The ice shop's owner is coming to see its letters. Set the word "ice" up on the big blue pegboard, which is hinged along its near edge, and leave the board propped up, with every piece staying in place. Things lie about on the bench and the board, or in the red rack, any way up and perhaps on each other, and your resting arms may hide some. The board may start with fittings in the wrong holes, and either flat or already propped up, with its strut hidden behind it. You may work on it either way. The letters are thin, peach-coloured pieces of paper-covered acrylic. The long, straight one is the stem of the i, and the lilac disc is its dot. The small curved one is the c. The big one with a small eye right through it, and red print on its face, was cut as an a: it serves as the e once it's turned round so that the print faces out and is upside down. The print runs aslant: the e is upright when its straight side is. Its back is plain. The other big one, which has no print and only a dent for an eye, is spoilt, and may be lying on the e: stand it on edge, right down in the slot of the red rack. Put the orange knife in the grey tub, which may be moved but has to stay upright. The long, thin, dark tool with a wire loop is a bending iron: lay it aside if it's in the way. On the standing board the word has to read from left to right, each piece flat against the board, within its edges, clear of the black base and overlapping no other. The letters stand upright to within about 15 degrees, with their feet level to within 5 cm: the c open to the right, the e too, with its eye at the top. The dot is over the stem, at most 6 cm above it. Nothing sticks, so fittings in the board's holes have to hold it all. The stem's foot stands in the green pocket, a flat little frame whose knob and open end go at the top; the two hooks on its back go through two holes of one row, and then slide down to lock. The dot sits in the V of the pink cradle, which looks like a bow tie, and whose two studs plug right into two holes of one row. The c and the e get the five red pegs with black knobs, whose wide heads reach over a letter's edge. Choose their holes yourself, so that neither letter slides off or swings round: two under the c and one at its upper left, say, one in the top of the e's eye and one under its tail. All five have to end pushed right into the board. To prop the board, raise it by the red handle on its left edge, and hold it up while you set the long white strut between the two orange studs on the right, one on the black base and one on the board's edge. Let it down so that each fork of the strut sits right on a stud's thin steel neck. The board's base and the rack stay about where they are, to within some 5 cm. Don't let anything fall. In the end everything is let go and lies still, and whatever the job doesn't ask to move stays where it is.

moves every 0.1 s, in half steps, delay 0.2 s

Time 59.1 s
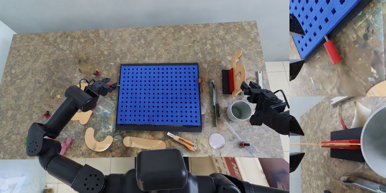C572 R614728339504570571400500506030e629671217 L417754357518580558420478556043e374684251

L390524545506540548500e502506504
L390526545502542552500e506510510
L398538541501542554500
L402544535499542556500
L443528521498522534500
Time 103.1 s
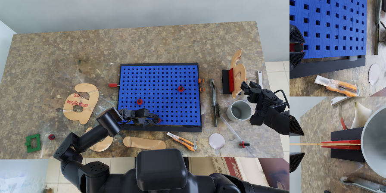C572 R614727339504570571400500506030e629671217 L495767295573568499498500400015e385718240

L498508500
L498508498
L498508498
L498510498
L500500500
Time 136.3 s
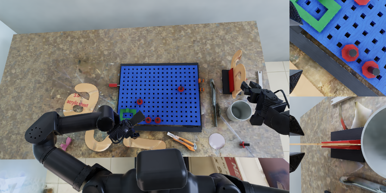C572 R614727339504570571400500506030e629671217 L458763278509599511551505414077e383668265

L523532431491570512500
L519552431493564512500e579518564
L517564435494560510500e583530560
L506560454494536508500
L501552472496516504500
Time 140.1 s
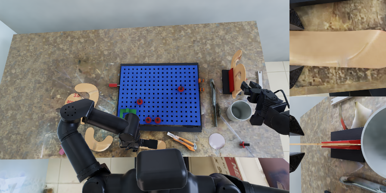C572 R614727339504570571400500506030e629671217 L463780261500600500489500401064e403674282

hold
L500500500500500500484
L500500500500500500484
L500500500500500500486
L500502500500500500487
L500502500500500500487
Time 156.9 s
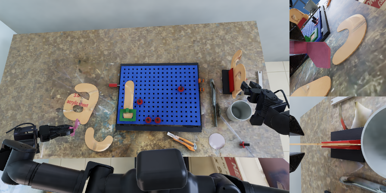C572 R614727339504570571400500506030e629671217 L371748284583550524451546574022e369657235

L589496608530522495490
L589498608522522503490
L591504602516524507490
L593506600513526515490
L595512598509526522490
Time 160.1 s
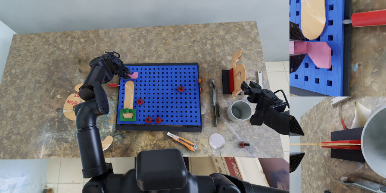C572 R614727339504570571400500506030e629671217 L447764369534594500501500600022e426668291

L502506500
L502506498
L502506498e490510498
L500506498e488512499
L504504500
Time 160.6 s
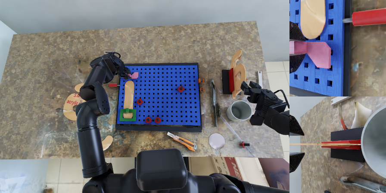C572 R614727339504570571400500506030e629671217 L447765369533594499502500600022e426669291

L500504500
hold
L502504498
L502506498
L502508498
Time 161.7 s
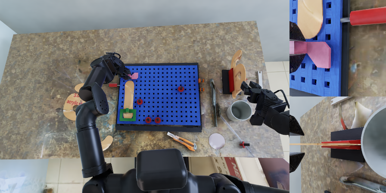C572 R614727339504570571400500506030e629671217 L447767369534594499501500600022e425671291

L502504500
L502504500
L502504500
L502504500
L502506500
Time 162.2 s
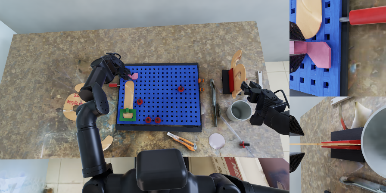C572 R614727339504570571400500506030e629671217 L447768369534594499501500600022e425672291

L502506500
L502504500
L502506500
L502508500
L500500500
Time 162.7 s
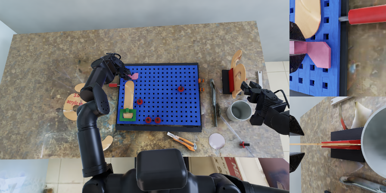C572 R614727339504570571400500506030e629671217 L447768369534594499501500600022e425673291

hold
hold
hold
hold
L500502500
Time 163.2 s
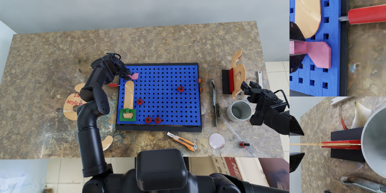C572 R614727339504570571400500506030e629671217 L447768369534594499501500600022e425673291

L500504500
L500506500
L500508500
L500510500
L500500500
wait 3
L500502500500500500522
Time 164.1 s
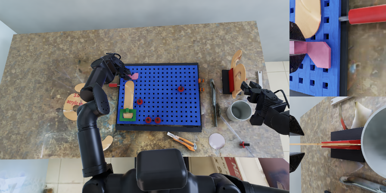C572 R614727339504570571400500506030e629671217 L447768369534594499501500600022e425673291

L500502500500500500522
L500502500500500500519
L500500500500500500508
hold
hold
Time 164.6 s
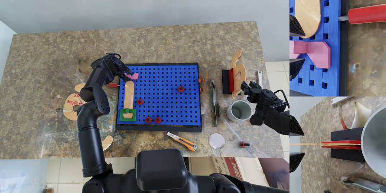C572 R614727339504570571400500506030e629671216 L447769369534594499501500600042e425673291

hold
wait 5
R505482482497508512512 L494484500
R512464465493518524512 L490470500
R526456457491526526510 L482458503
R526466451489528529500 L480458501
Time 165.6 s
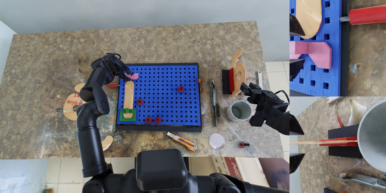C572 R614725335502573568401491511039e629671215 L447766369535594499502500600042e425671290

R527490437484530533500 L484474501
R529508427478532535500 L490490500
R532534412468538540500 L494500498
R531552402462540542500 L494502498
R533568396458542542500 L494500500
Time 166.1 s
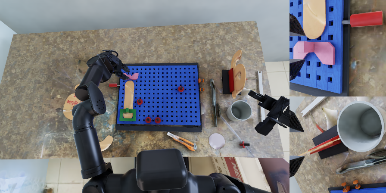C572 R619724318494584554415467542042e628671207 L445761369535594500502500600042e423667290

R531576392456542540500 L494500500
R531580390456542538500 L494500500
R527580391456540538500 L496502498e490508498
R525576397456538536500 L496502498e488508499
R521570403459536532500 L504500500
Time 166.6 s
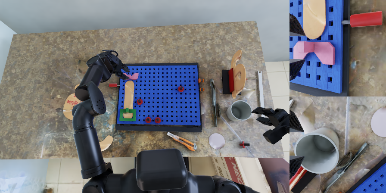C572 R624740292474593527451464579042e627670202 L444761369533594499502500600042e423667290

R519570401459538530500
R519572397457540530500
R521578389453542530500e500512502
R517578385451544530500e502518508
R509550430471528517500
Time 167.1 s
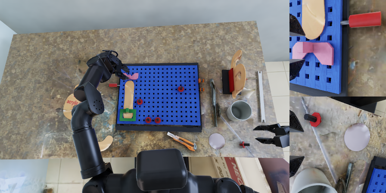C572 R628756268453588506490488599042e627670201 L444761369534594499501500600042e421668290

R505522472488508505500
hold
hold
hold
hold
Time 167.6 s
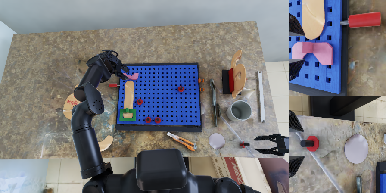C572 R630763260446584501502500600042e627672202 L444761369534594499501500600042e421668290

hold
R496508498
R492514498500498500500
R480530499
R472544501
R472542497
R476536497
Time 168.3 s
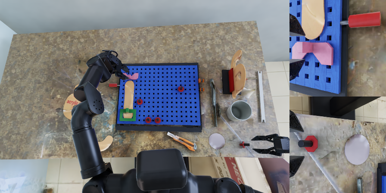C572 R626768260446584501501500600042e627672203 L444761369534594499501500600042e421668290

R482526499
R486520499
R494510498500500500460
R498504498500500500460
R498500500500500500468
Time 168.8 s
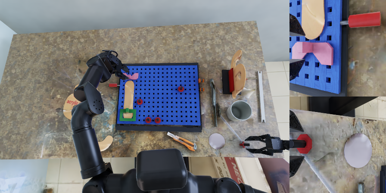C572 R623774259446584501501500600033e628673204 L444761369534594499501500600042e421668290

R500500500500500500487
R500500500500500500487
R500500500500500500487
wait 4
R500472500
R500444500
R477426521506486498490
R452422534510470496490
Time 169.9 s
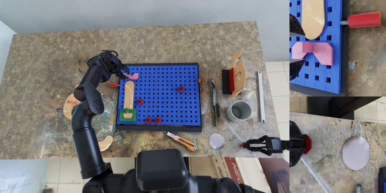C572 R622769258446584499501501600015e627672203 L444761369534594499501500600042e421668290

R422428552516452491490
R407440558519442485490
R391452565521438483490
R387462565523436479490
R387474561527438477490
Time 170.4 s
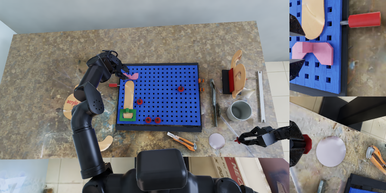C572 R604754269457590488460493592015e627670202 L444761369534594499501500600042e421668290

R387480559529440477490
R388484555531442475490
R388486553535442474490
R388494549537444476490
R388500545537446478490
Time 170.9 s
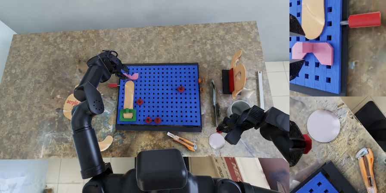C572 R577751282485599496418490556015e628672217 L444761369534594499501500600042e421668290

R390516539539446478490
R390532537539446478490
R403546521531454485490
R418552512525460489490
R454546500514478493490
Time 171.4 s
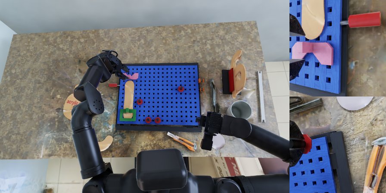C572 R552756295501596528401498512015e626675238 L444761369534594499501500600042e421668290

R478538493502492498490e489508527
R494520496e496498510
R500504502
R500496506
R500496504
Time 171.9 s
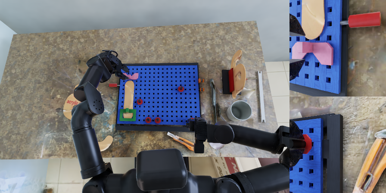C572 R546764294501594533400500501015e623678246 L444761369534594499501500600042e421668290

R500498504
R500498504
R500498504
R500498504
R500498504
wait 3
R500502500
R500504498498500502490
R500506498
R502504496
R500504496
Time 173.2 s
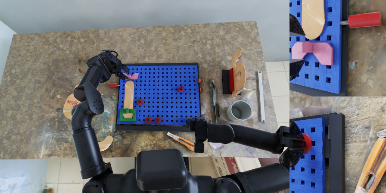C572 R546764295500594533400499502015e623678246 L444761369534594499501500600042e421668290

R500506496
R500508496
R500508496
R500508498
R500508498
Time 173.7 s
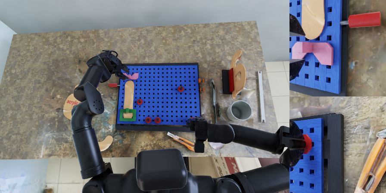C572 R546765295500594533400499502015e623678246 L444761369534594499501500600042e421668290

R498508498
R498508496
R498508496
R500508498
R500508498
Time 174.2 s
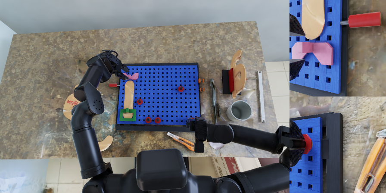C572 R546766295500594533400499502015e623679246 L444761369534594499501500600042e421668290

R500506498
R500506498
R500508498
R500508498
R500508498
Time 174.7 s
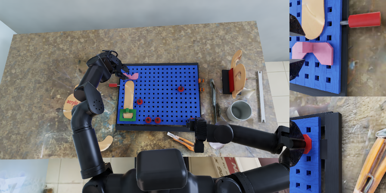C572 R546767294500594533400499502015e622679246 L444761369534594499501500600042e421668290

R500508498
R500508498
R500508498
R500508498
R500508498
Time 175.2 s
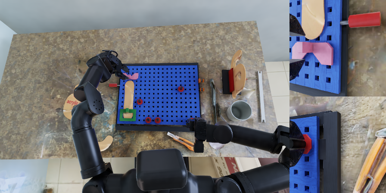C572 R546769294500594533400499502015e622680247 L444761369534594499501500600042e421668290

R500508498
R500500500
hold
hold
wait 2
R500504500
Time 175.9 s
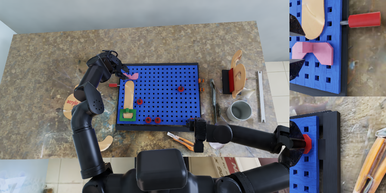C572 R546769295500594533400499502015e622680247 L444761369534594499501500600042e421668290

R500504500
R500506500
R500500500
hold
hold
hold
R500500500500500500522
R500500500500500500522
R500502500500500500519
R500500500500500500508
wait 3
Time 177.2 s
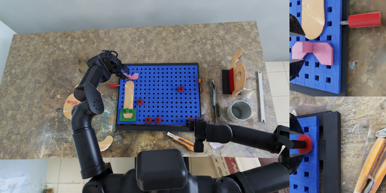C572 R546769295500594533400499502035e623679246 L444761369534594499501500600042e421668290

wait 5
R500482492
R499462486
R523460471494504500540
R546470460488510501540
R583490442480520501540
R605504431474526503540
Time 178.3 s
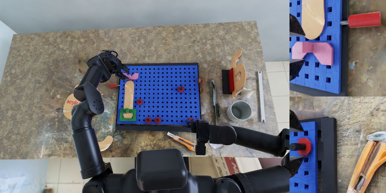C572 R551763288501596527400499505063e625677238 L444761369534594499501500600042e421668290

R617520424472530503529
R617530426474530503518
R601560429478526503507
R585584434482524503500
R550578452486516503500
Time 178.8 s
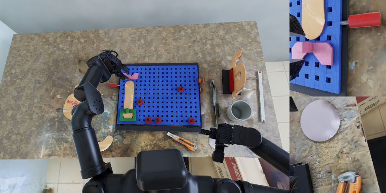C572 R576769271501600506404499527104e629673216 L444761369534594499501500600042e421668290

R525564471492508500500
R508536490
R502514492
hold
hold
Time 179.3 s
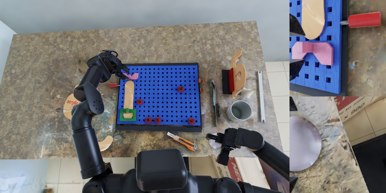C572 R583782264500600500406500533104e629673212 L444761369534594499501500600042e421668290

hold
R500504498
R500504498
R502506500
R502506500
R502506500
R500506500
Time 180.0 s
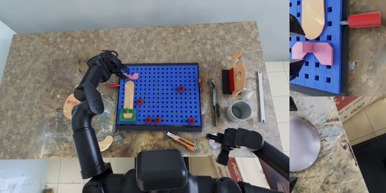C572 R583783264500600500406500534104e629673212 L444761369534594499501500600042e421668290

R500506500
R500506500
R502506500
R502506500
R502506500
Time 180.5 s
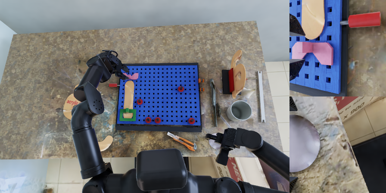C572 R583784264500600500406500534104e629673213 L444761369534594499501500600042e421668290

R500506500
R500506500
hold
R502504500
R502504500
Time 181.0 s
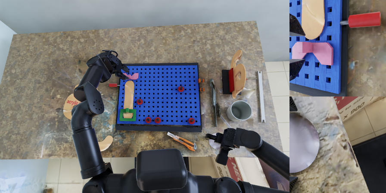C572 R583785264500600500406500534104e629674214 L444761369534594499501500600042e421668290

R502506500
R500506500
R500506500
R500500500
hold
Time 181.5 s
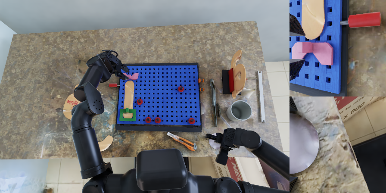C572 R583786265500600500406500533104e629674214 L444761369534594499501500600042e421668290

hold
hold
R500494502
R500500500
R500500500
hold
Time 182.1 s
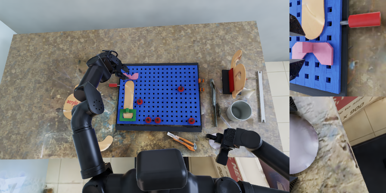C572 R583785264500600500406500534104e629674214 L444761369534594499501500600042e421668290

hold
R500492498
R500486498
R500488502500500500490
R500494506500500500490
R500496504500500500492
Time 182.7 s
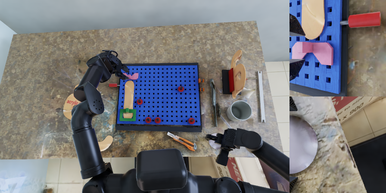C572 R583784264500600500406500534102e629673213 L444761369534594499501500600042e421668290

R502498504
R502498504
R502498504
R502498504
R500498504502500500485
R500498502500500500485
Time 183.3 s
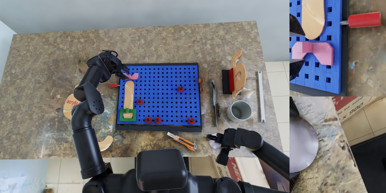C572 R583784264500600499406500534094e629673213 L444761369534594499501500600042e421668290

R500498500500500500486
R500500502500500500487
R500500502500500500487
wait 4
R500476500
R500452500
R488438505500496500490
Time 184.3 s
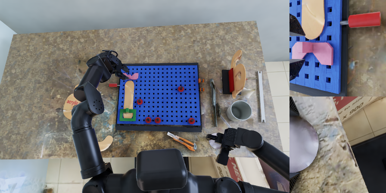C572 R583782264500600499406500534094e629673213 L444761369534594499501500600042e421668290

R476436507500490500490
R441434513498474502490
R411432516494462504490
R383442520494452506490
R373454520496446506490
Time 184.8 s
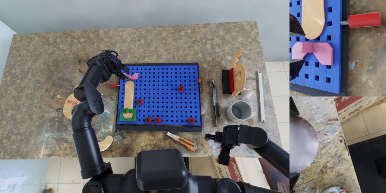C572 R573766264499600494402500519094e627673219 L444761369534594499501500600042e421668290

R364472512496444506490
R362486511498444506490
R362498505498444506490
R362504503500446504490
R362510497502448502490
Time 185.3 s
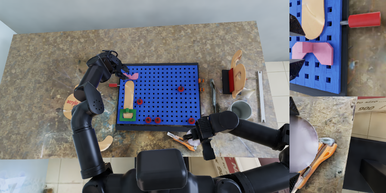C572 R539760267497599490404495472094e616677255 L444761369534594499501500600042e421668290

R361516491504450502490e358508629
R369528484506454502490e355512603
R381540482510458500490
R401548477508466500490
R419550474506474500490
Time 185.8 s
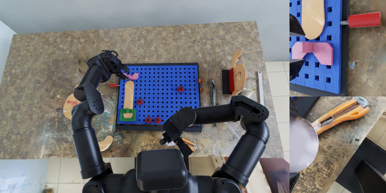C572 R506765266499600495424496435094e586682284 L444761369534594499501500600042e421668290

R439550477504480500490
R449550478504484500490
R473556485502490498490
R489560488
R502540494
